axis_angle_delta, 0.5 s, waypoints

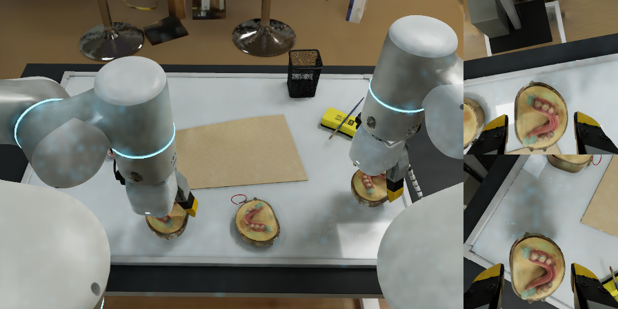R 613 -294 73, 0 0 -100, 87 50 0, 90. L 558 147 61, -1 0 -100, 27 96 -1, 91. Camera 62 29 838, 64 -2 -77, -3 -100 0

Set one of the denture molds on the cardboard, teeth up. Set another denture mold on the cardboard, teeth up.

right position: 0.2 0.3 1.4; rotation: 0.50 -0.86 0.12 0.6; gripper: 4.9
left position: 11.5 -0.3 -1.2; rotation: 0.04 -0.02 1.00 11.6; gripper: 5.1
